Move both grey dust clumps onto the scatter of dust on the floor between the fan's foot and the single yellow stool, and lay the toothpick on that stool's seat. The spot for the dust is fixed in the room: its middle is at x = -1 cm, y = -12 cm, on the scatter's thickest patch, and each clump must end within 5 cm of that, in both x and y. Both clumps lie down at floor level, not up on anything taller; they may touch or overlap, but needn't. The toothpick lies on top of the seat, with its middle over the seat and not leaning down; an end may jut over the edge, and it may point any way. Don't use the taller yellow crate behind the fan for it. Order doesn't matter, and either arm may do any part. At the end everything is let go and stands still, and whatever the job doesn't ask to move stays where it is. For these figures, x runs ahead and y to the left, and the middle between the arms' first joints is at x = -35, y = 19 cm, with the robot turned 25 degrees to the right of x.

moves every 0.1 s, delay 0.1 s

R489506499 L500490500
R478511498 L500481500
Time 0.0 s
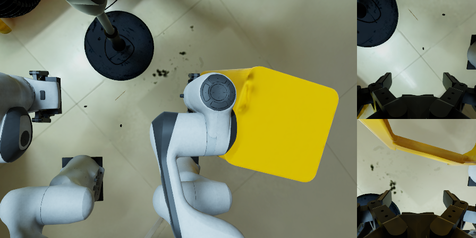C598 R530688251500600498500498400085e532600134 L422687250500600499501499400085e421601133

R456523496500500500491 L500463499
R437534494500500500491 L500449497
R424544492500500500485 L500434496
R419550491500500500493 L500426495
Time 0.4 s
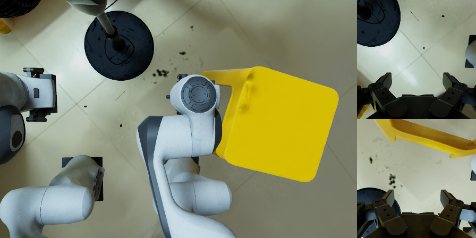C598 R519692250501600499501499400076e532600135 L422678251500600499501499400085e421601133

R418552491499501501488 L500427495
R419552491499501501493 L500433495
R419551492498501501488 L500448496
R419551493498501501493 L500461496
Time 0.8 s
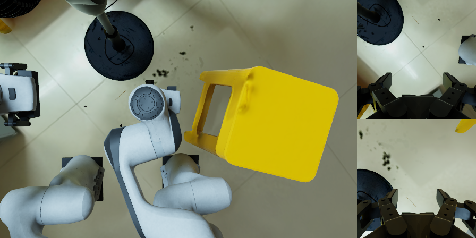C598 R495704247501600501501501400064e531597142 L422657251500600500501500400085e421602131

R418551493497501501487 L500478497
R416550494497501502493 L500491498
R413549495497501502487 L500499499497500500500
R411549495496501502494 L500502499497500500500
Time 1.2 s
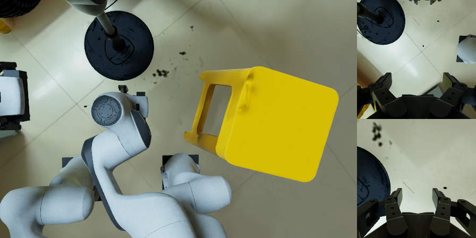C598 R475716245502600503501503400051e526594154 L422649250500600502501502400085e421602131

R412550496496501501488 L500502499497500500500
R411550496496500501494 L500502499497500500500
R416553497496501502489 L500502499497500500500
R421556497496501502495
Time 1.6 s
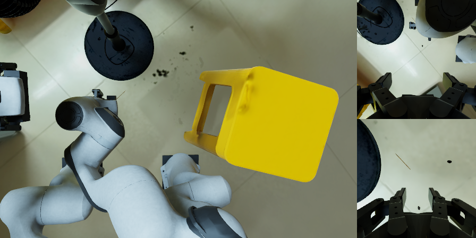C598 R448729242502600504501504400038e517595179 L422649250500600500501500400085e421602132

R437558498496501502494
R451559499496501502500 L500499502
R468554501497501501500 L500498501
R479548502
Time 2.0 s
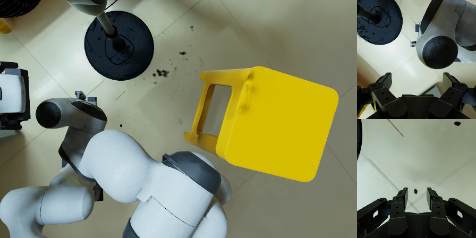C598 R431741240500600502500502400032e509602199 L422649250500600499501499400085e421601133

R487533503
R491519503
R494509503
R496504503
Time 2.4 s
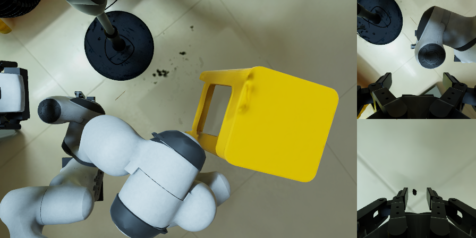C598 R427752240500600499500499400032e503608208 L422649250500600498501498400085e421601133

R497503502
R498504501
R499504500
R499504500
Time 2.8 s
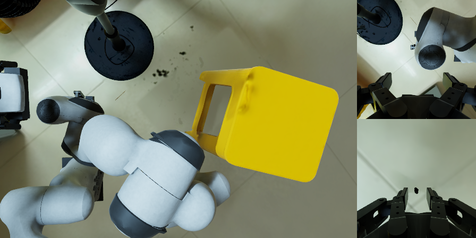C598 R426752241500600501500501400032e502609209 L422649250500600498501498400085e421601133

R499503500
R499502500
hold
hold
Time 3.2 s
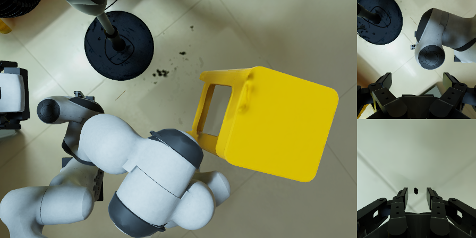C598 R426753241500600500500500400032e502609209 L422649250500600498501498400085e421601133

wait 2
R500502500
R499505501
R498507502
R498509502
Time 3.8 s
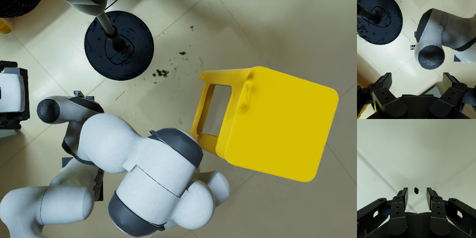C598 R426754241500600500500500400032e502610210 L422649250500600498501498400085e421601133

R497509502
R497508502
R497507501
R497506501
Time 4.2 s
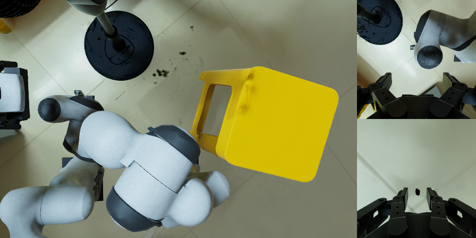C598 R426756241500600500500500400032e500611211 L422649250500600498501498400085e421601133

R498505501
R498506500
R498507500
R498508500
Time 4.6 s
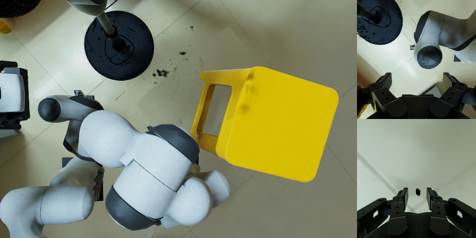C598 R425756242500600500500500400032e500612211 L422649250500600498501498400085e421601133

R498509500
R498510500
R498510500
R498510500
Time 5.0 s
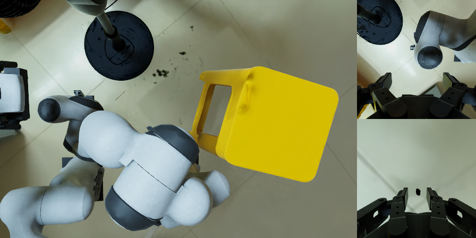C598 R425756242500600501500501400032e500611211 L422649250500600499501499400085e421601133

R498510500
R498510500
R498510500
R498510500
R498510500
R498510500
R498510500
R498510500
R498510500
R498510500
R498510500
R498505500
R498500500
R498500500499501500468
R498501500499501500468
R498501500499501500468
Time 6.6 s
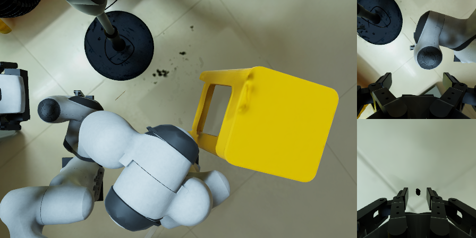C598 R425756241501600501501501400024e500611211 L422649250500600499501499400085e421601133

R501499502499501500483
R502500501499501500493
R502500500499501500494
R502500500499501500494
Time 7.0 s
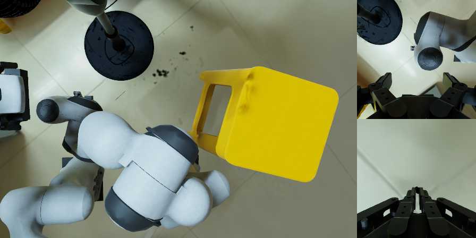C598 R425756241500600501500501400006e500611211 L422649250500600499501499400085e421601133

R502500500499501500494
R502500500
R502500499
R502500499
R502500499
R502495499
R502490499
R506481501
R510472502
R518467505
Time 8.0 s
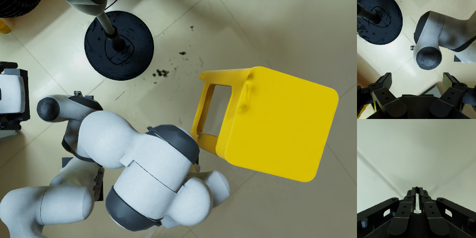C598 R425755242500600500498500400005e501611211 L422649250500600499501499400085e421601133

R526465507500497499494
R526473503501497499494
R522481498501497498494
R517489493501497498494
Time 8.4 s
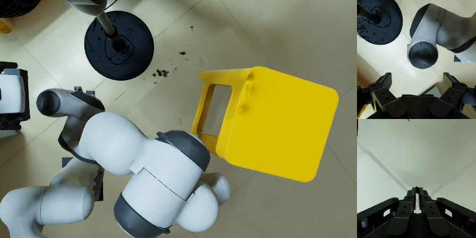C598 R428748246499600500498500400005e505608209 L422649250500600499501499400085e421601133

R512492490500497498494
R509493491500497499494
R509493493
R508493495
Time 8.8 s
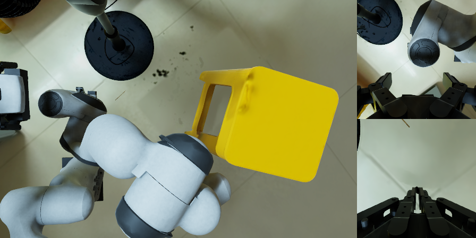C598 R429748245499600499499499400005e506606207 L422649250500600499501499400085e421601133

R507494497
R505496499
R502498500
hold
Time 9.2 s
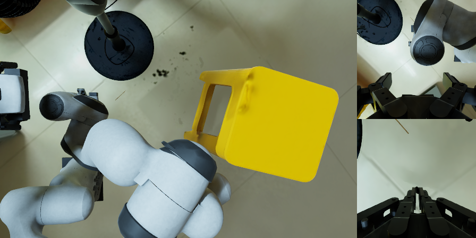C598 R431746244500600500500500400005e507605204 L422649250500600499501499400085e421601133

R498502500
R498502500
R498502500
R498502500
R498502500
R498502500
R498502500
R498502500
R510502506499497500494
R521502511499494500494
R544501521499489500494
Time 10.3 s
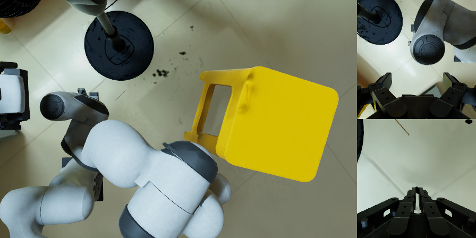C598 R432745244500600500501500400005e507604204 L422649250500600499501499400085e421601133

R563500528500486500494
R578497533501483500494
R586493535503481501494
R588490534504480501494
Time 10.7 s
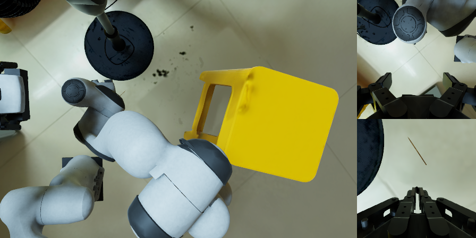C598 R449748253500600497517497401005e514603206 L422649250500600499501499400085e421601133

R588489533504480500494
R586489532504480500495
R585490532504479500495
R584491534504479500495
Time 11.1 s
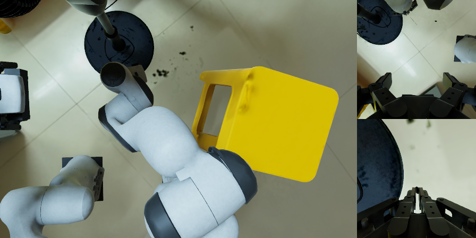C598 R475746264500600497537497407005e523600203 L422649250500600499501499400085e421601133

R585492535503479500495
R577500532503482500495
R569508529503485499495
R548517522503490499495
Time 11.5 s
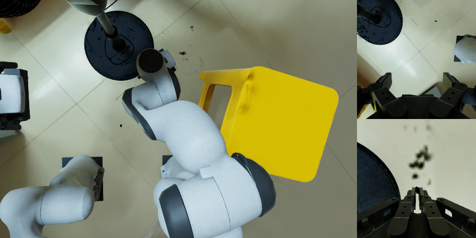C598 R498746274499600498554498416005e529599202 L422649250500600499501499400085e421601133

R530526517502493499495
R511526512502496500495
R501523510501497501495
R497516510
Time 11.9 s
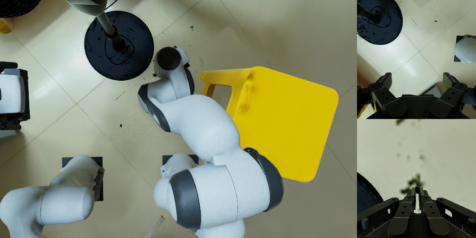C598 R512750277500600499560499420005e533601206 L422649250500600499501499400085e421601133

R497510511
R499506511
R500504511503499499495
R500504510503499498495
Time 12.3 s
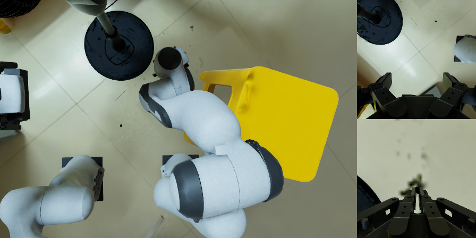C598 R511754277499600498561499421005e535603210 L422649250500600499501499400085e421601133

R500504509
R499504508502500499521
R498503508502500499521
R498503509502500499521
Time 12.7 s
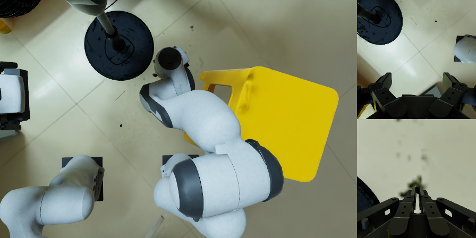C598 R511754277499600498562499421010e535604210 L422649250500600499501499400085e421601133

R498503509502500499511
R498503508
R498502505
R499501503
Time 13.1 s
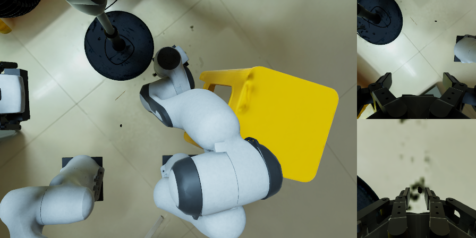C598 R511755279500600500562500421026e534604211 L422649250500600499501499400085e421601133

hold
hold
hold
hold
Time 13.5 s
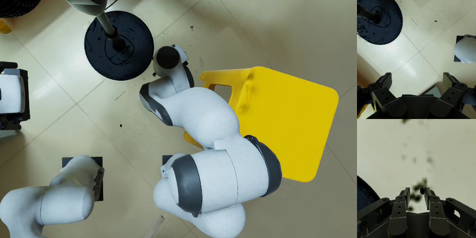C598 R511755280500600500562500421026e534604211 L422649250500600499501499400085e421601133

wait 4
R498487496
R496476493
R483465477500496500500
R473457459500492500500
R462464438499486499507
R458475423500482498507
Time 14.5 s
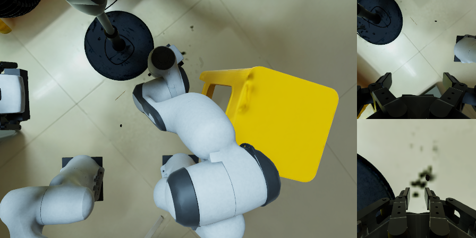C598 R503749277497600500564502423026e531601206 L422649250500600499501499400085e421601133

R458486415500480497510
R457493413500479497500
R457495417501479498508
R457495421502479498505
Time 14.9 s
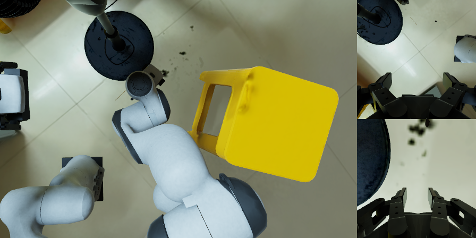C598 R487745255498600498578500437036e523596190 L422649250500600499501499400085e421601133

R458496425503479498508
R459497427503479498500
R465507437503482499505
R472517446502485499500
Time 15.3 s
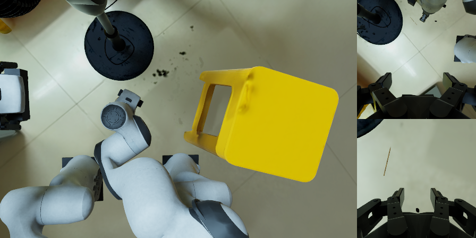C598 R470745232499600498589500455045e517594179 L422649250500600499501499400085e421601133

R485526463501492500500
R493533475500496500500
R498531484497500501500
R501528490495501502500e503512558
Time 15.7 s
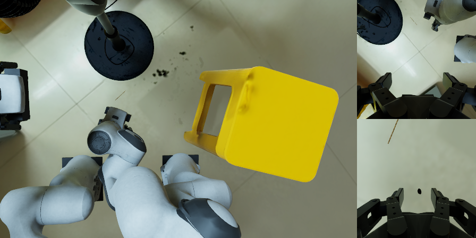C598 R463749222502600505594500465046e515595180 L422649250500600499501499400085e421601133

R501521494494502502500
R499515496495501502500
R496509498497501501500
R496505498
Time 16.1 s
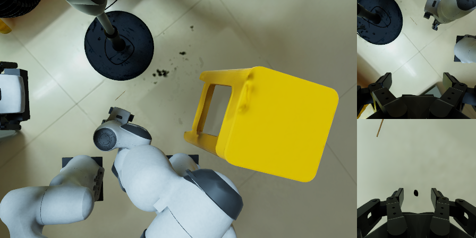C598 R465755220500600501593500464046e516597192 L422649250500600499501499400085e421601133

R497503498
R498502498
R499502498
R499502499
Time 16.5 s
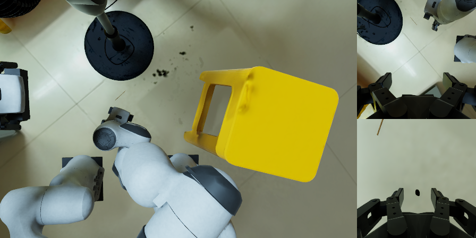C598 R464755220500600501593500464046e516598194 L422649250500600499501499400085e421601133

R500502499
R500502499
hold
hold
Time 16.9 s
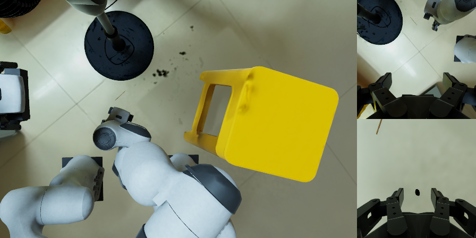C598 R464756220500600500593500463046e516598195 L422649250500600499501499400085e421601133

hold
hold
hold
hold
R500499500500500500460
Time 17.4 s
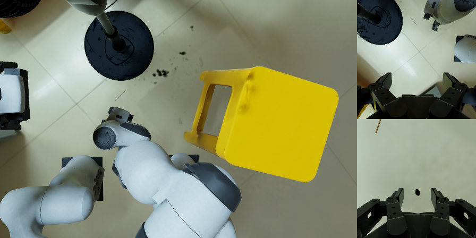C598 R464756220500600500593500463046e515598195 L422649250500600499501499400085e421601133

R500499501500500500460
R500499501500500500460
R500499500500500500469
R500499500500500500484
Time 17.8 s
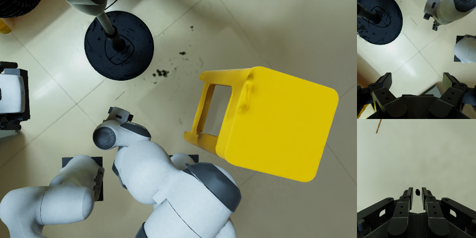C598 R464756220500600500593500463012e515598195 L422649250500600499501499400085e421601133

R501500500500500500493
R501500500500500500493
R501500500500500500493
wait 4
R501495500
R501491500
R505482504
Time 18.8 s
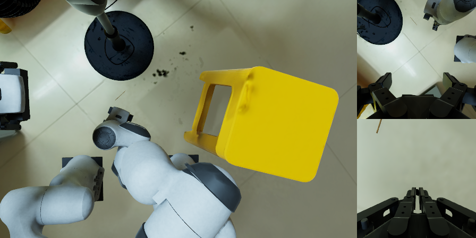C598 R463756219499600499593501463006e516598194 L422649250500600499501499400085e421601133

R512475509
R522472518504498497494
R531472523506497496494e495488424
R530478520507497495494
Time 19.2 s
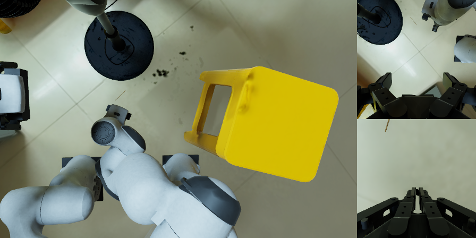C598 R461751221496600494592502462006e516596187 L422649250500600499501499400085e421601133

R523485514506498496494
R515492505504499497494
R510497500502499498494
R509499499
